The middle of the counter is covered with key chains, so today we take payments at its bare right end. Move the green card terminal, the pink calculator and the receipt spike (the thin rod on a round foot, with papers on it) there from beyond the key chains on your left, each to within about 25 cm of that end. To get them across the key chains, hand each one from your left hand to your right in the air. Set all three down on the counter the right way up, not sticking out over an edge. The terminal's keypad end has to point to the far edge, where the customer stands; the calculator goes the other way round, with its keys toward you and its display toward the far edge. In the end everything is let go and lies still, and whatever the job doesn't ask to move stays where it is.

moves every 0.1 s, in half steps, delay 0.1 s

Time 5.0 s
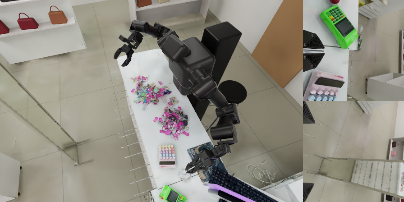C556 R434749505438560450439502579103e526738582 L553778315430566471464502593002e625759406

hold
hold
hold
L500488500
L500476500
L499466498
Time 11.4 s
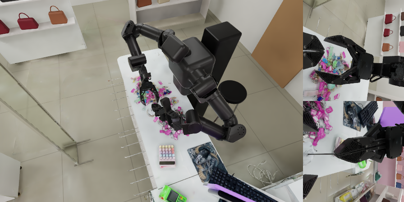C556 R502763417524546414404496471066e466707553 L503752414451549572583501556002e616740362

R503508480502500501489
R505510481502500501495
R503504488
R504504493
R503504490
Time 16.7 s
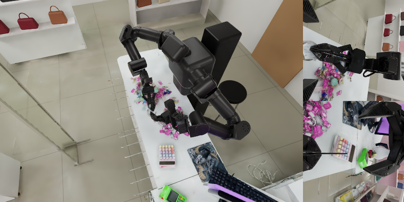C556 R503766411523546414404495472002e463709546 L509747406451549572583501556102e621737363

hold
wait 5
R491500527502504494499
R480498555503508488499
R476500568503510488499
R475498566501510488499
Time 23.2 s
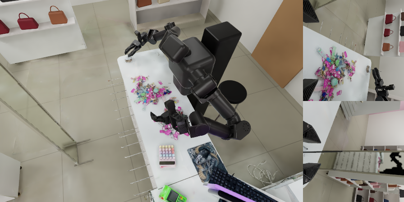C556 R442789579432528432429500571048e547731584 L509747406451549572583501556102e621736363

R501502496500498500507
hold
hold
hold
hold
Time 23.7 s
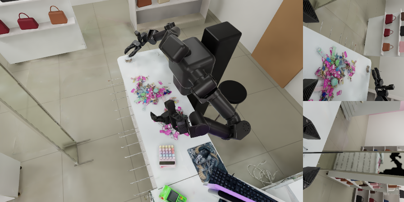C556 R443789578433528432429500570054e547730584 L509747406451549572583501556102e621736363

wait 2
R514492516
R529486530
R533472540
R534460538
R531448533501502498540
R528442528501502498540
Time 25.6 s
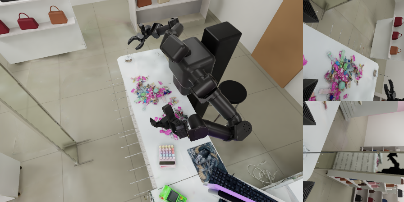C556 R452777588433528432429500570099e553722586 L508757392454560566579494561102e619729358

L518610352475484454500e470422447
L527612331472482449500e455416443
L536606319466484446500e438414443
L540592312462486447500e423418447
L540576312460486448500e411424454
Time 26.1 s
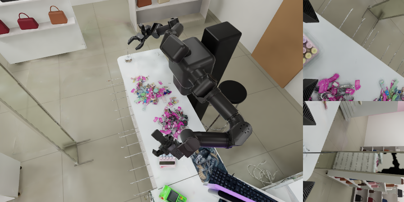C556 R452777588433528432429500570099e553722586 L515783348479590538562483576102e607711345

L536556319459488450500e400434462
L528538334460492455500e394448472
L518522352461494461500e393460481
L507504368461496465500e399470490
L496494394466498471500e406482496
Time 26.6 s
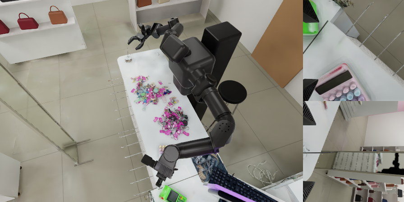C556 R452777588433528432429500570099e553722586 L520790305513599501550493586102e583698338

L491492421473498478500e421490500
L489492446481500485500e441494503
L494496467488500491500e464498503
L499502489495500495500e485502502
L502504499
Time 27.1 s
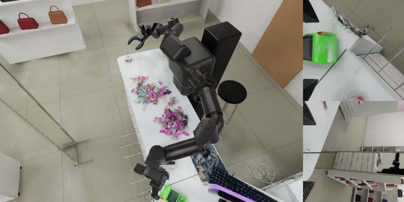C556 R452777588433528432429500570099e553722586 L518788292524596486549500587102e569695338

hold
hold
hold
L503510497
L504522493
L506530491
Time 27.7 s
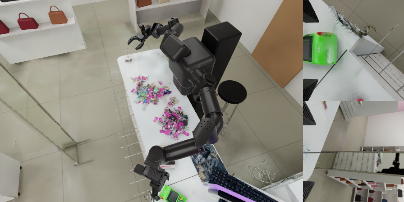C556 R452777588433528432429500570099e553722586 L519790291524596486549500587102e569696338

L506530491
L506524493
L505524495
L505526497
L509530498
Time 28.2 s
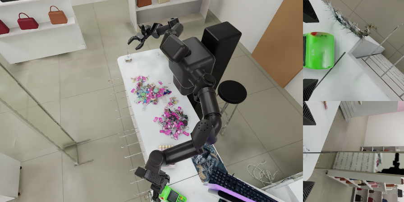C556 R452777588433528432429500570099e553722586 L520797289525596486549500587102e567699339

L506522500
L507522498
L505526497
L509530498
L506522500
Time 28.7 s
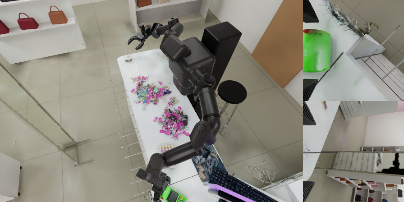C556 R452777588433528432429500570099e553722586 L522803288525596486549500587102e567701339

L504514499
L502514499
L502510501502502501460
L499504502502502501460
L500500500500500500460
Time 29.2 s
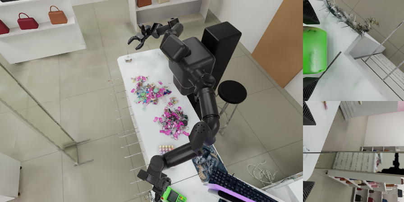C556 R452777588433528432429500570099e553722586 L522806288524596487549500587081e566703339

L502500499500500500460
L502500499500500500460
L500500500500500500460
L500500500500500500460
L500488500
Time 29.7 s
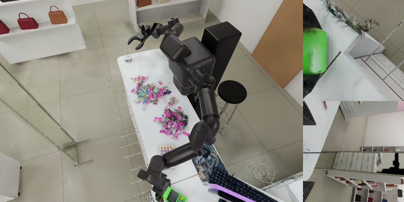C556 R452777588433528432429500570099e553722586 L522805288525596487549500587079e567702339

L499476502
L498468501
L496466501
L496478499
L493480504
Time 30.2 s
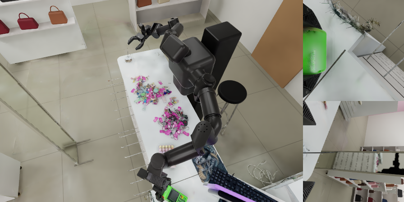C556 R452777588433528432429500570099e553722586 L522800289525596487549499587079e568700338

L493476511
L491470510
L489468510
L492480506
L494490500
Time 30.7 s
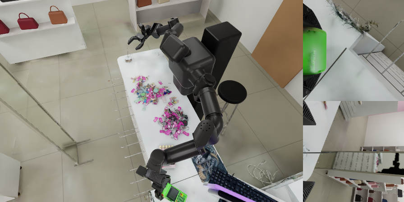C556 R452777588433528432429500570099e553722586 L521794291525596487549499587079e570698338

hold
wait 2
L495496505499502502490e502498501
L481496524502510501490e502496501
L464494553506520502490e500494500
L448490580512530503490e498488501
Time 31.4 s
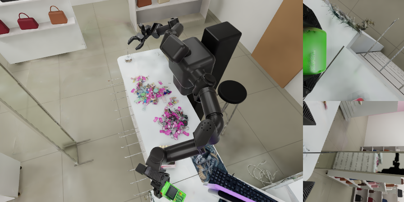C556 R452777588433528432429500570099e553722586 L518794296524596487555498583079e570697338

L439482602514538504490e498484501
L440476619512544501490e498482501
L444472636512550501490e495480503
L453466649514554502490e498478501
L471460654513558499490e499476502
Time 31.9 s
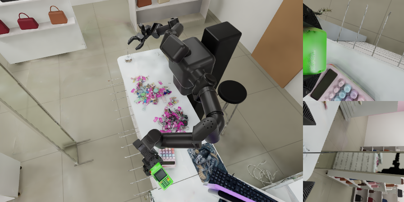C556 R452777588433528432429500570099e553722586 L505789328518598491583489554079e570693339

L488458652509560498490e499476504
L505460648509560498490e499476504
L520462639507558498490e501476502
L532462622502554499490e501478504
L538466607502550499490e501480502
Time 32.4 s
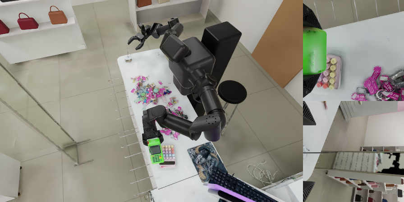C556 R452777588433528432429500570099e553722586 L508779364515598489599485506079e570688339

L541472589501544496490e501482502
L538476568499536498490e499486504
L531482549500526500490e501488502
L520488528500516500490e501492502
L508496510500506500490e500496500
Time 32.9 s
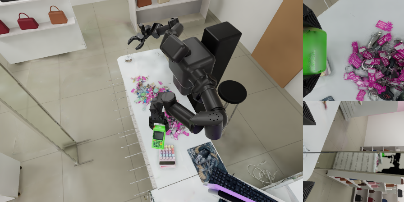C556 R452777588433528432429500570099e553722586 L517774379514598485596483478079e571685340

hold
hold
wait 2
L495500503498506499490e489496501
L479500509496518499490e468492504
L454504519492534500490e439492511
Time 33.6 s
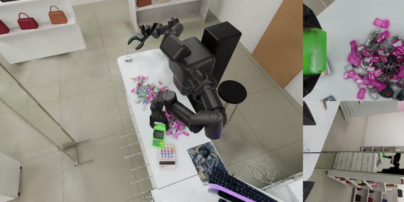C556 R452777588433528432429500570099e553722586 L515774380513598483595483472079e566684341

L433510534490550499490e413494519
L424518561490566499490e391502530
L417524590492576500490e375514542
L420530626495584497490e366530556
L428536657499588498490e364548572
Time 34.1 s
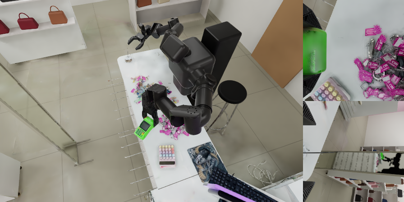C556 R452776588433528432429500570099e553722586 L495778398497596471562480425079e542686350

L442538683504590501490e373564583
L463534697508586502490e388574591
L483526700512578503490e405578595
L498516690514566504490e426574594
L507506665514554504490e445566585
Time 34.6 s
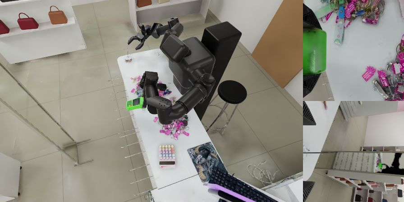C556 R452776588433528432429500570099e553722586 L485784444476596487496486401079e517700369

L511500627512540503490e464550567
L511500579508522500490e481532543
L506500534504508499490e491514518
L499498510
hold
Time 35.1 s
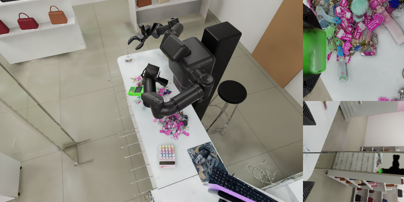C556 R452776588433528432429500570099e553722586 L487784461474596497477491403079e510708380

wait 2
R495496495502496499500e497494503
R485484478507486498500e485484509
R471470451515472498500e468468519
R461460426524458496500e448456524
R459458403531444493500e429446525
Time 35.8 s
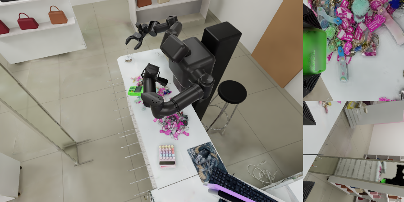C556 R447772579447537424417495556099e545717588 L486784462474596498477491403078e510708380

R459458380536434495500e412442523
R466468361541426494500e395440516
R480480346543418493500e381442504
R495494336545414495500e370450491
R508506333546412499500e368462476
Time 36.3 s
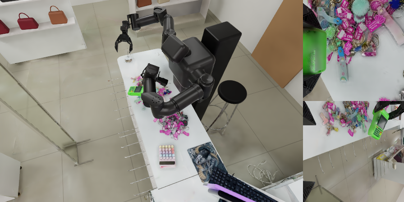C556 R440766543503568427401492488099e520704590 L486784462474596498477491403078e510708380

R525514333543412503500e367478464
R535518333537416508500e370494450
R542520337530420510500e377510439
R549518343523424514500e388524432
R549512351514432518500e405536428
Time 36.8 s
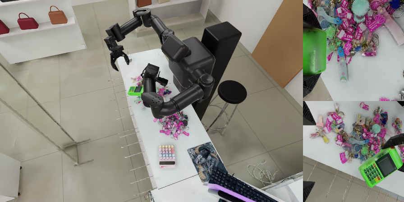C556 R448770503535589471436500423099e490703578 L486784462474596498477491403078e510708380

R553506361506442518500e422544428
R555502374500452516500e439548433
R551494389496460515500e451546440
R544490410493470513500e465540450
R534492434493480511500e478530463
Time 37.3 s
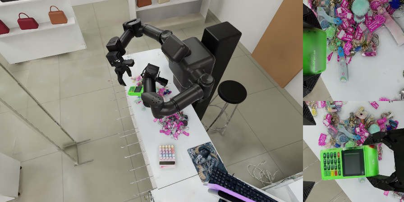C556 R459770473529595485472494404099e474712563 L486784462474596498477491403078e510708380

R520496462497488505500e489518479
R510498484e496508491
R503500497
hold
hold
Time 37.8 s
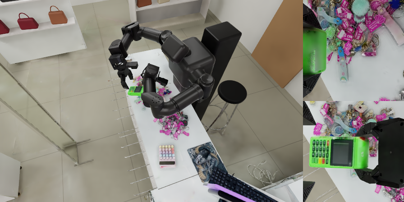C556 R462769468527595485477491403099e471715559 L486784462474596498477491403078e510708380

hold
R507528498
R512548495
R517542498
R515534498
R512534495
R514532495500500500500e500498500
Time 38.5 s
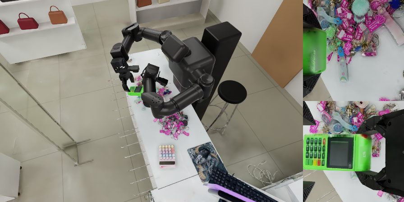C556 R464779467527595485477491403099e472717559 L486784462474596498477491403078e510708380

R509522498e499492502
R504514501
R502514499
R504514499
R506514500
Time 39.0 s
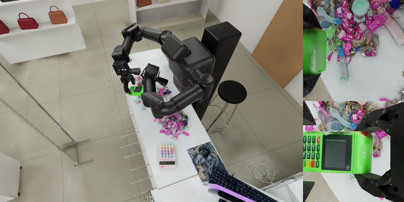C556 R465783467526595485477491403099e472718559 L486784462474596498477491403078e510708380

R507514498
R507514498
R507514498
R504510499
R502506499500500500460
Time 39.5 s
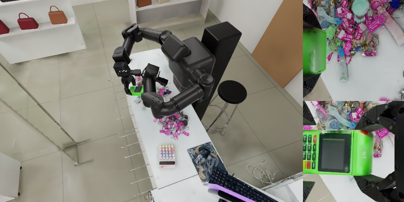C556 R466785466526595485477491403099e472718559 L486784462474596498477491403078e510708380

R502502501500500500460
R502502501501500498460
R502502499500500500460
R502502499500500500460
R502502499498500499460
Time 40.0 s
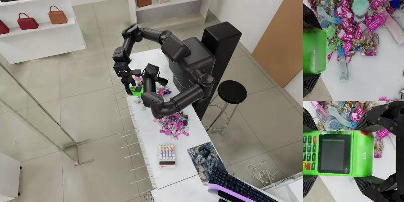C556 R466786467526595485477491403078e472719559 L486784462474596497477491403078e510708380

hold
hold
hold
hold
L500500500500500500525
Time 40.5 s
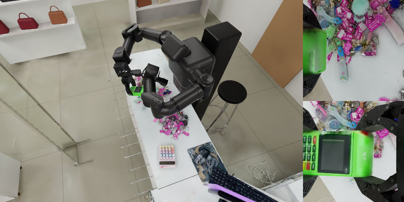C556 R466786467526595485477491403078e472719559 L486784462474596497477491403078e510708380

L500500500500500500525
L500500500500500500522
L501502496498500499511
L501504496
L501504496
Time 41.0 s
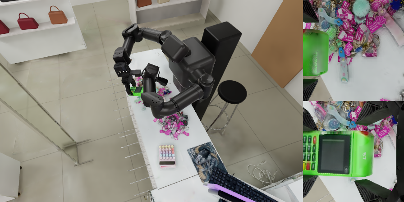C556 R467786466526595484477491403078e472719559 L486784462473596498477492403103e510708380

L501502496
hold
L504490499
L506478500
L506470502
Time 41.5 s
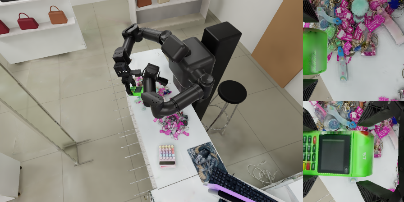C556 R467786466526595485477491403078e472719559 L487782462474597497477491403103e510707380

L506468502
L504474501
L504474501e499468498
L506472500e501462498
L505468497
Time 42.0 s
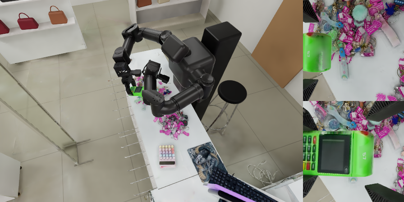C556 R466786466526595485477491403078e472719559 L489775462474597497477491403103e510703380

L506468500
L504474501
L500486500
L500494500e500482500
Le500484500
